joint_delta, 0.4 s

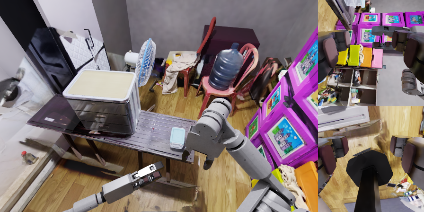R joints 127 -101 47 91 20 -122 -104, 408 -198 135, 2 1 -100, -43 -90 -1, 101. L joints -68 -69 140 -81 19 -34 -101, 364 -7 136, 44 -89 -10, 1 -10 99, 102. Torso joints 338. Base. Camera 62 1 942, 69 0 -73, -1 -100 0

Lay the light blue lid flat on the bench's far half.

B520498513
